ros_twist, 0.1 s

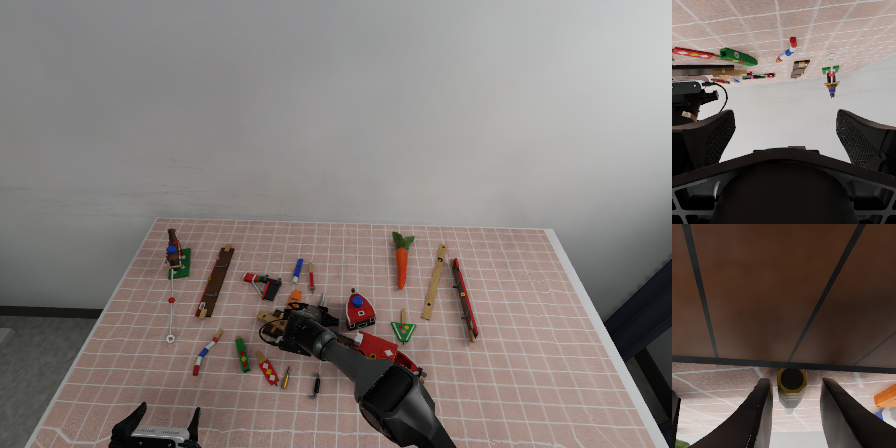R 474 36 16, 64 -12 -76, 18 98 0, 25. L 177 300 130, 93 1 -36, 3 99 11, 100. Camera -43 -37 890, 70 2 -71, 3 -100 0

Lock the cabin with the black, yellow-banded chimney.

right_twist: {linear: {x: -0.003, y: 0.003, z: 0.003}, angular: {x: 0.02, y: -0.02, z: 0.03}}
right_gripper: {position: 0.000}
left_twist: {linear: {x: 0.000, y: 0.000, z: 0.000}, angular: {x: 0.00, y: 0.00, z: 0.00}}
left_gripper: {position: 0.100}
